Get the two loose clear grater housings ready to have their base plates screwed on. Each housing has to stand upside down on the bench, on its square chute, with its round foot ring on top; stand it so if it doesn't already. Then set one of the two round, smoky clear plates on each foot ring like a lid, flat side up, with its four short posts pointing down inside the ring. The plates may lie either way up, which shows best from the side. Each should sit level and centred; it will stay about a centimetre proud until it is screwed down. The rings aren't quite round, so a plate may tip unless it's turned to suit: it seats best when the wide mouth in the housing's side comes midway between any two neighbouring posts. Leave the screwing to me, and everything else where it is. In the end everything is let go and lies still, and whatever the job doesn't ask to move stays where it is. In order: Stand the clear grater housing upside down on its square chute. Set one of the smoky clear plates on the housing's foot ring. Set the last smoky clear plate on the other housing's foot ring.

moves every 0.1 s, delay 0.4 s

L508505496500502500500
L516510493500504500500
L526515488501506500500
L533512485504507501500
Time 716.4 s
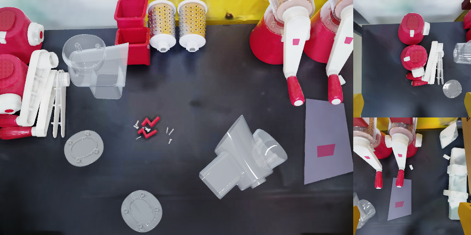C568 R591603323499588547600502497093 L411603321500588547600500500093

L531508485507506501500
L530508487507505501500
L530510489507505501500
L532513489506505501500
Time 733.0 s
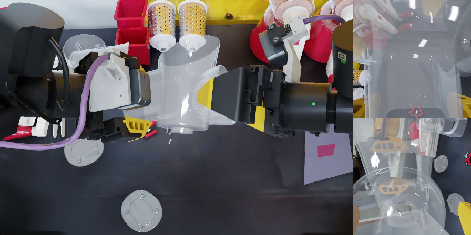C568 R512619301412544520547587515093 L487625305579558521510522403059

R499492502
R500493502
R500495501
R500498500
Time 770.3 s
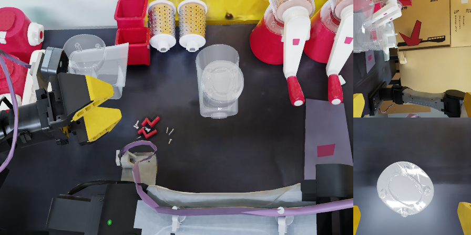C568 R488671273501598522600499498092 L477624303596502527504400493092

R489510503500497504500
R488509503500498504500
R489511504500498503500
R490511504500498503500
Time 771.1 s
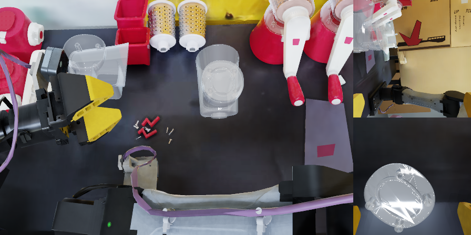C568 R488678273504598522600496499092 L477624303596502527504400493092

R491504504500499503500
R491503504500499503500
R491502504500499503500
R491502504500499504500
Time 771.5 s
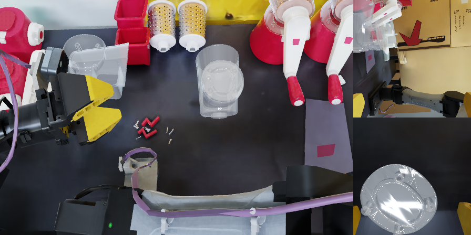C568 R488680273503598522600497500092 L477624303596502527504400493092

R492501504500499503500
R494500502
R497500502
R498500502
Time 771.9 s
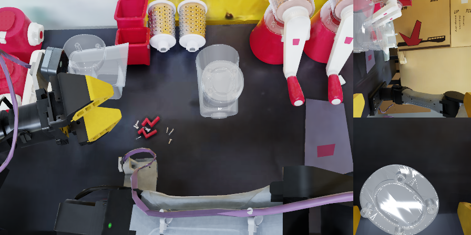C568 R488680273503598522600497500092 L477624303596502527504400493092

R498499502
R499499501
hold
R499498500
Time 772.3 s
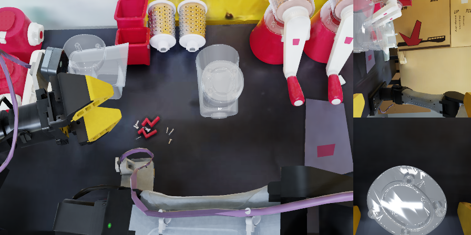C568 R487681274501597522600499501092 L477624303596502527504400493092

hold
hold
hold
R499499500
R499499500
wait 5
R500500499500500500465
R500500499500500500465
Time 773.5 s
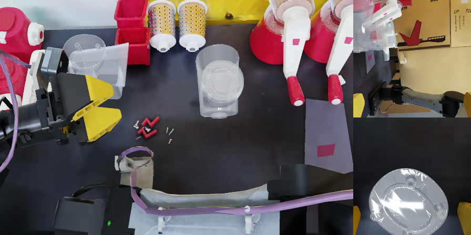C568 R486681274501598522600499501092 L477624303596502527504400493092

R500500500500500500481
R500500500500500500483
R500500500500500500483
R500500500500500500483
R500495499
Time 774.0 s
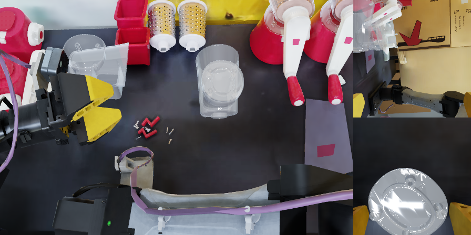C568 R486681274501598522600499501076 L477624303596502527504400493092

R500490498500500501490
R500480496501499505490
R502472494502497508490
R504461496504496515490
R505454498506495521490
R505453505508493526490
R505455511509492528490
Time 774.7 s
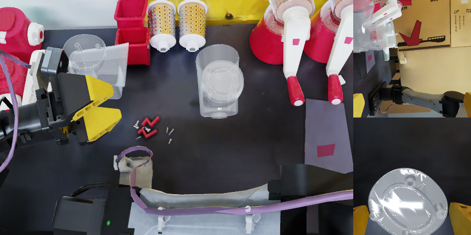C568 R486680274500598522600500501076 L477624303596502527504400493092

R506458518510491529490
R506458524511492530490
R505457527511492531490
R504455525511491532490
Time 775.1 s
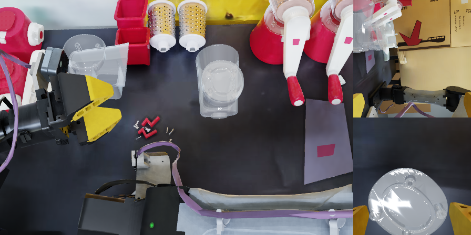C568 R491670274484596524599516505076 L477624303596502527504400493092

R503454523511490533490
R503452522511489533490
R503451521511488533490
R503449520512488533490
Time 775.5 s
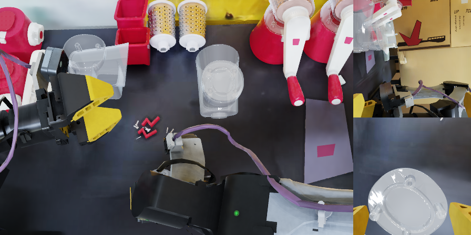C568 R497662281461587530592538511076 L477624303596502527504400493092

R503449518512487534490
R504448516513486534490
R504446515514485534490 L503498500496500500500
R505443513515485534490 L506496499493500500500
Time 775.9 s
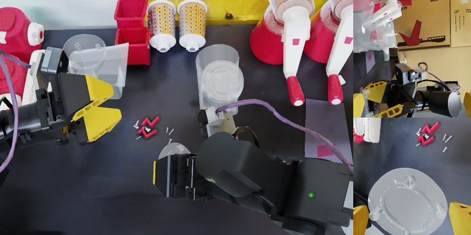C568 R503653290439572533579559517076 L477624303596502527504400493092

R504441511516484535490 L511493498486501499500
R504441509517484534490 L514487499483502498500
R500450501516486527490 L512483500487501498500
R494451497517486527490 L515484501485501498500
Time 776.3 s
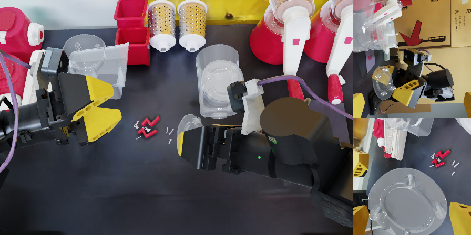C568 R508646299422553534561576523076 L477624303596503527505400495092

R491456496516487528490 L518487500482501498500
R493465497513489523490 L516489500485501498500
R492465495513491521490 L515491502488499498500
R490462492514492520490 L514493503491499499500
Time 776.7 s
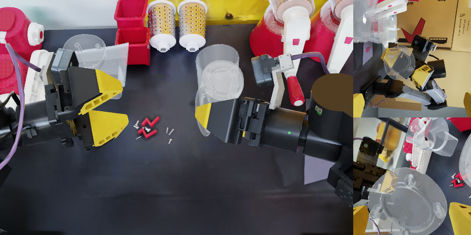C568 R510636306410529532539586532076 L480623303597506525504400508092

R490467491513494519490 L516492503493499499500
R491473490512495516490 L514490504495499498500
R493473488511495514490 L511489503497499498500
R493473488511496513490 L510488503
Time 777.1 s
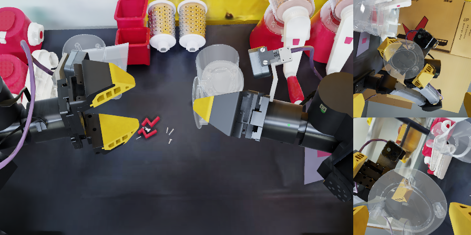C568 R507632308404513526522590537076 L485622302597509522504403522092

R494476489510496512490 L511486503
R492479489509496511490 L512486502
R494480489508497510490 L511487502502499498500
R497479489508498509490 L508485503502499497500
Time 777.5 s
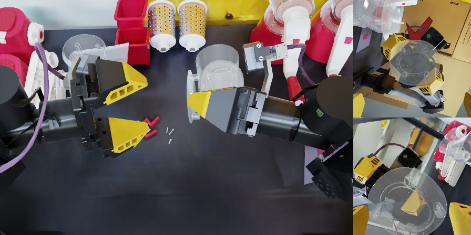C568 R503630309403503525513590541076 L488623302597511522505404529092

R500479490508499508490 L505484503503499497500
R501481492508499507490 L504484503503499497500
R501483493507499506490 L504484502503500497500
R501484492507499506490 L504484502503500497500
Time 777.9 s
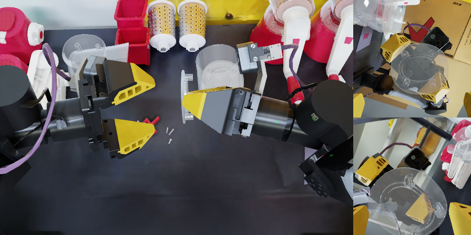C568 R501629309402498522508590542075 L490624302597513521506405531092

R501486493506499506490 L504486501503500497500
R501489494505500505490 L502492500
R502492497504500503490 L501496500
R501495499 L500497501
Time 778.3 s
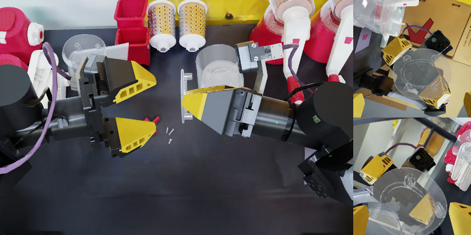C568 R500627308402495521505589545075 L491623303597512522505405530092

R501497501 L500498501
hold
hold
hold
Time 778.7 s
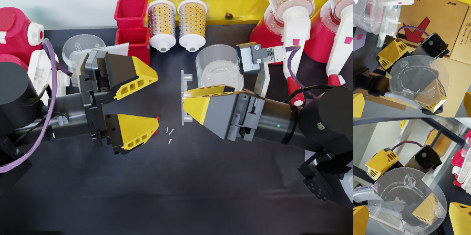C568 R500624307402491520501588548075 L492620303597510523503404529092

hold
hold
L504500499
L508499499
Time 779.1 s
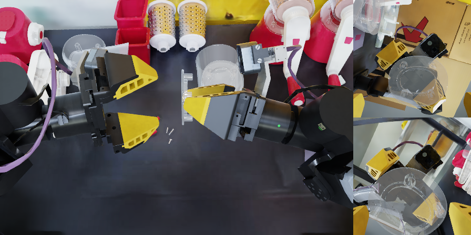C568 R500624307402490520501587549075 L492620303597509523503404528092

L514497498501500499500
L517494499
L516493501502499498500
L513492502502499498500
L510493503502498498500
L509494502
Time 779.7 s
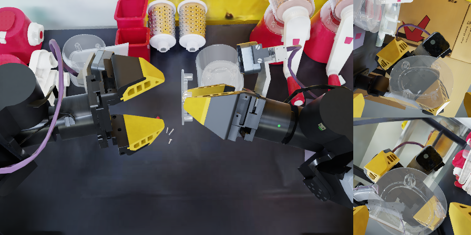C568 R500623307402490520501587549075 L495620302597510521503404528092

L509495501
L508496502
L508496502
L505496502
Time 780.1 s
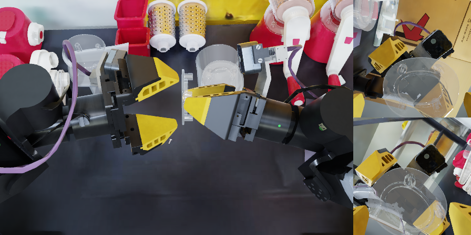C568 R500623306402490519501587549075 L499620302597509521503404527092

L503496501
L502496501
L501497500
L501497500
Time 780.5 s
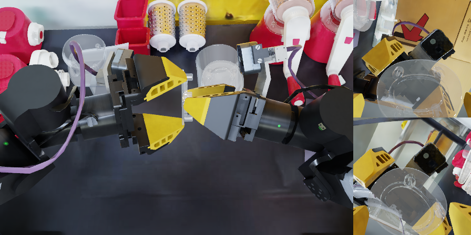C568 R500624306402490520501587549075 L501619302597509522502404527092

L501498500
hold
hold
hold
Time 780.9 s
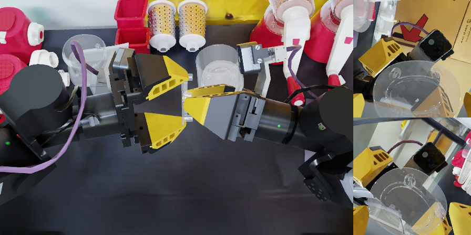C568 R500624307402491520501587549075 L502619302597508523502404527092

hold
hold
L500500500500500499466
L500500500500500499466
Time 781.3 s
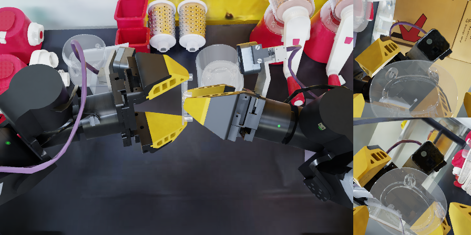C568 R500624307402491520501587549075 L502618303597508523501403526092

L500500500500500500481
L500500499500500500482
L500500499500500500482
L500500499500500500482
R500500500500500500518
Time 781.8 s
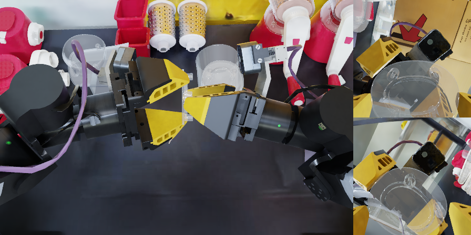C568 R500624307402490520501587549075 L502618303597508523501404526076

R500500500500500500518
R500500499500500500515
hold
hold
hold
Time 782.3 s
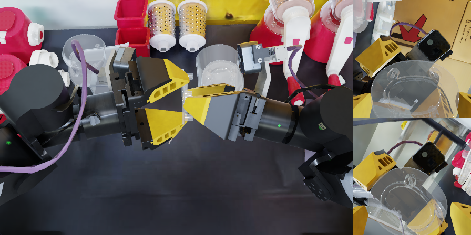C568 R500623307402490520501587549085 L502618303597507523501404526076

R504501500 L496501501
R507501500 L493500500
R512502499 L488501500500501501490
R517504499 L483501499500501502490
R521508497494499499500 L478504499501502508490
R523512494490498498500 L477510497500504514490
R524516492483498498500 L477516498500506521490
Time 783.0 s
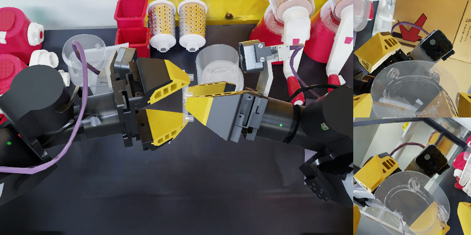C568 R501622307403489521501586550092 L502618302597507523501403526076

R523519493477497497500 L478516501501507525490
R523523493471497497500 L477519503501508528490
R522528494467498497500 L476525503500509530490
R521532494466498497500 L475530503499509532490
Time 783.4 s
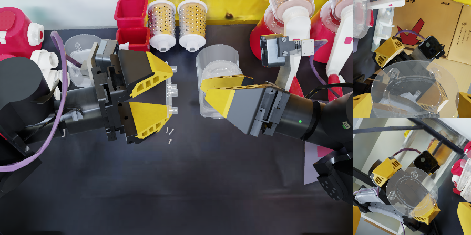C568 R508619309404487524501586551092 L496616305596510526504403523076

R519535494465497497500 L474535503497509533490
R515534494468497497500 L473536501496509533490
R511531493472497498500 L471533501497509532490
R505527492479496498500 L469531502498508532490
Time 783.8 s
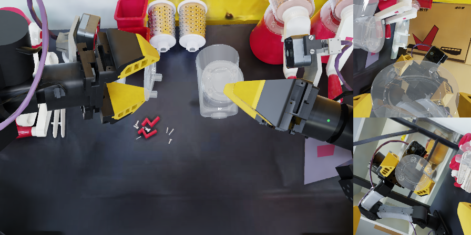C568 R516619308405490528501593536092 L490614310592529526526405517076

R502524494484496499500 L468530503498507532490
R501521495488497499500 L467529504498506532490
R501519495490497499500 L466528504498506532490
R500518496491497499500 L465526504497505532490
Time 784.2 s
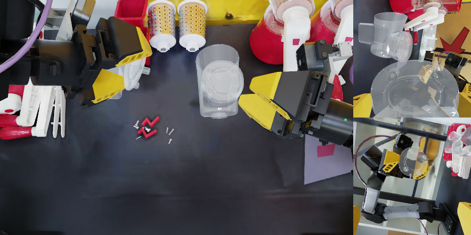C568 R521623307405497531502599516092 L484619315582553523552415512076

R500518496492498499500 L464525504497505532490
R500515497493498499500 L463524504497505532490
R500509498495499499500 L462524504497504532490
R500503499 L463523503497504533490
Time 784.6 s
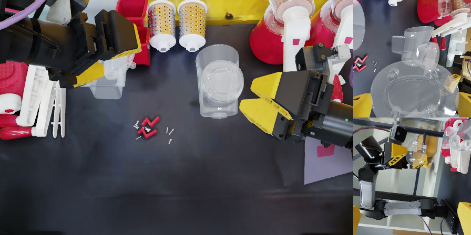C568 R522624306404499529502599510092 L478623321565572523573432506076

L465523502497504532490
L472519497496503525490
L474519494495503524490
L478518492495504523490
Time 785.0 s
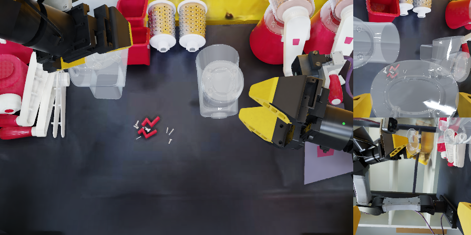C568 R522628305404502528503600504092 L470626327544586525589454501076

L481517492495504522490
L482517492495503520490
L482516491494502519490
L482515491494502518490
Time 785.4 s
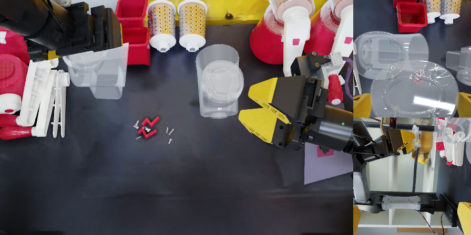C568 R522629304404503528503600502092 L464630330525593527597474499076

L484513491494502515490
L484513490494502513490
L484513490494502512490
L486513489493502511490
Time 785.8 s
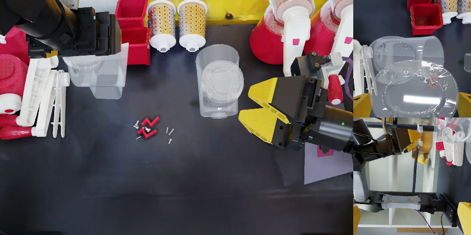C568 R522629304404503528503600502092 L462632331512595529599488497076

L488513488492502509490
L490513487491502508490
L491512486491502507490
L491511486491501507490
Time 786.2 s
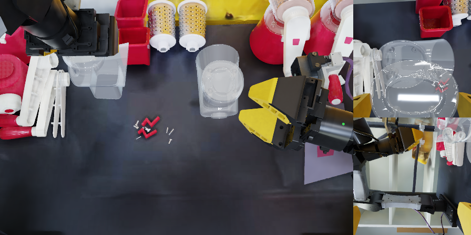C568 R522628304404502528503600503092 L460633333505595531600496497076

L491511486492501507490
L492509487492501506490
L493506489494501504490
L495503492496501503490
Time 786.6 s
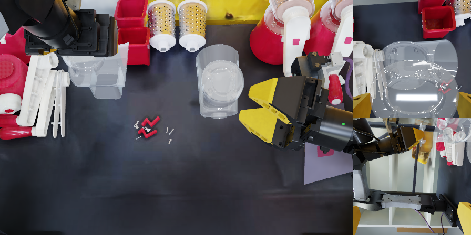C568 R522628304404502528503600503092 L459634333503595530600498496076

L497501495
L498500498
hold
hold
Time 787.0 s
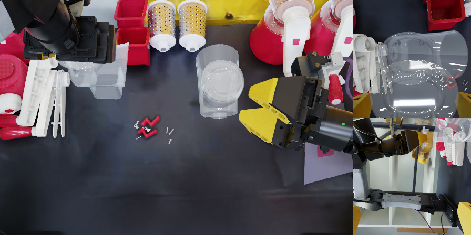C568 R522628304404502528503600503092 L458636330500597525600502495076

hold
hold
L501501506
L501503510
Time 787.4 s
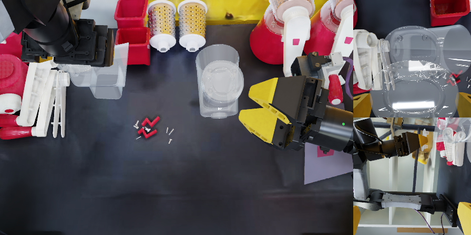C568 R522628304404502528503600503092 L457636329498597523600503494076

L501506516
L501508518
L500507519501499499490
L500504518502498498490
L501503517503498497490
L502503516504499497490
L502505516503499497490
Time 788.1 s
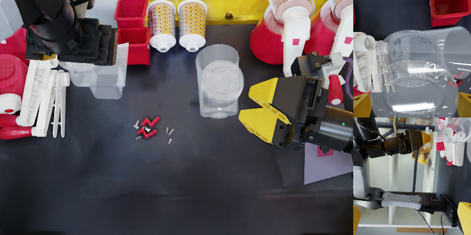C568 R522628304404502528503600503092 L458639331497598521600505493076

L502505515503499497490
L502507513502499497490
L502507510503499497490
L502505509502499497490
